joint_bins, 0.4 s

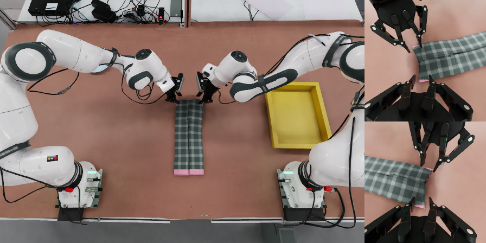R joints -17 57 56 -119 -52 155 -32, 415 -64 38, -10 41 -91, 98 20 -1, 44. L joints 9 50 -50 -118 36 157 45, 414 54 46, -12 -40 -91, -96 27 0, 44. Camera -101 26 1038, 36 1 -93, 0 -100 -1

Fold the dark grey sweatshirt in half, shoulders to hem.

130 129 125 129 126 130 128 10 126 130 131 129 129 130 127 10
